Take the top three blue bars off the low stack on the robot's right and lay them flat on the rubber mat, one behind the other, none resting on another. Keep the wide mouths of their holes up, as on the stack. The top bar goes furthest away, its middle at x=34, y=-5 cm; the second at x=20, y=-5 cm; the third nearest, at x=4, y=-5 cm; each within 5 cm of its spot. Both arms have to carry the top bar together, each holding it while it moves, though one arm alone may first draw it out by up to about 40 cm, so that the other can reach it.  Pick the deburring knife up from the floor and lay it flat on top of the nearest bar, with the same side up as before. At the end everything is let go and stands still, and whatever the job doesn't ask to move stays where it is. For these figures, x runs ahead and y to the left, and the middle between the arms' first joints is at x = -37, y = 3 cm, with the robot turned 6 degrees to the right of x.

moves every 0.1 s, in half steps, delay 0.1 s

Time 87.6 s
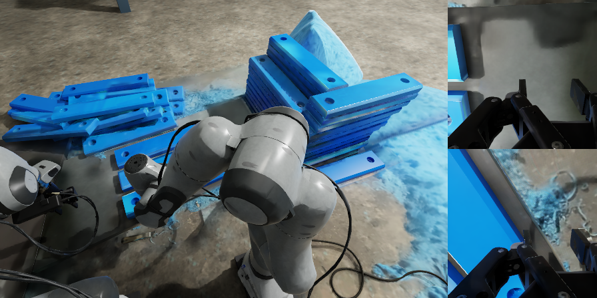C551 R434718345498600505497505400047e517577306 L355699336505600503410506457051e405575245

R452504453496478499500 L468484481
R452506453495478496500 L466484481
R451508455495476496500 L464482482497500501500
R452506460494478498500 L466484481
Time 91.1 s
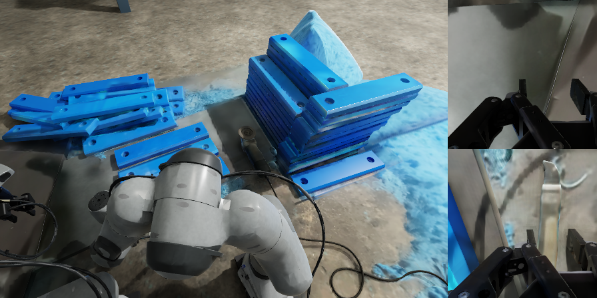C551 R408741323501600500525500403040e484593293 L329688325500600500409500459051e405575243

R497506501501500503460
R499502502502500501464
R502502501502500501473
R502502501500502500477
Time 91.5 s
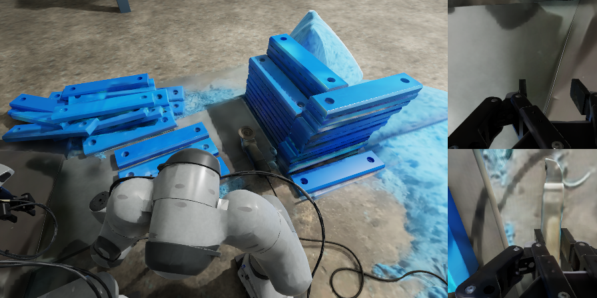C551 R408742324500600500526500403023e483594293 L329688325500600500409500459051e405575243

R502502501500502500478
R502502501500500500478
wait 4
R502494501
R502484501
R503460503
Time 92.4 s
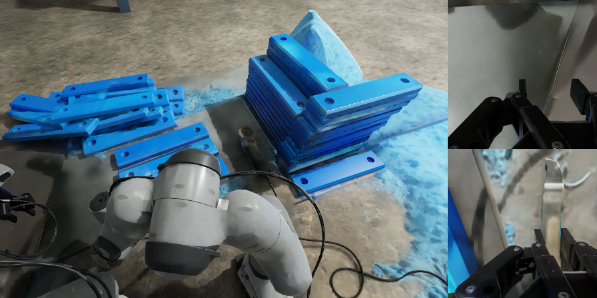C551 R408741324500600500525500403023e484593293 L329688325500600500409500459051e405575243

R501436504
R509416511
R515412519
R510444514
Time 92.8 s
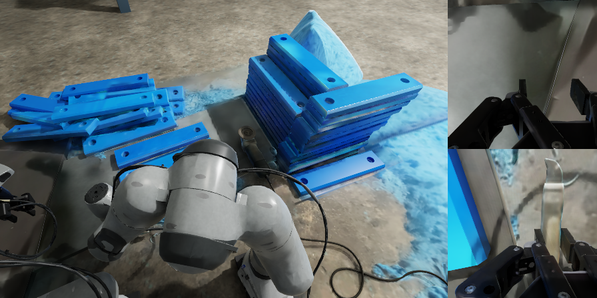C551 R409729325500600500525500403023e491588294 L329688325500600500409500459051e405575243

R503480505
R498506499
R496502499
R494494500
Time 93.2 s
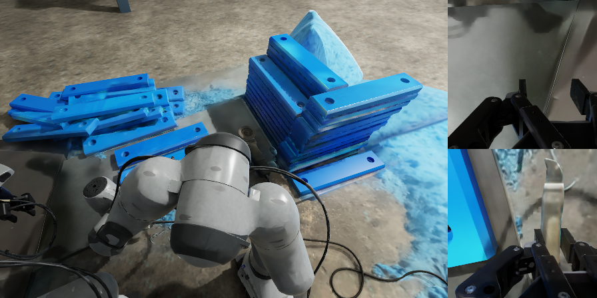C551 R411725327500600500525500403023e496585295 L329688325500600500409500459051e405575243

R496494501
hold
hold
hold
